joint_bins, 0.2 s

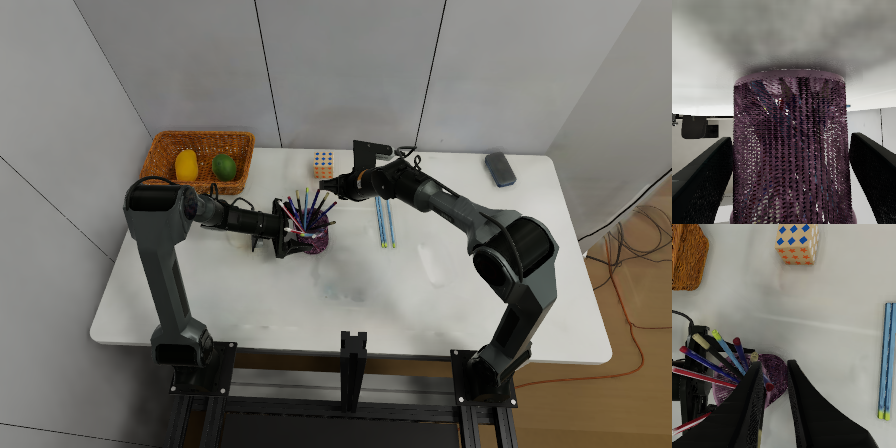R joints 40 101 -74 6 28 25, 372 5 173, 46 43 -78, 23 -90 -36, 18. L joints -1 120 -49 -85 58 -31, 326 99 53, 13 -86 -49, 99 16 -2, 84. Camera -191 -8 916, 53 3 -85, 3 -100 -1

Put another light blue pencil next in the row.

144 161 68 110 178 158 46 128 128 128 128 128 128 199
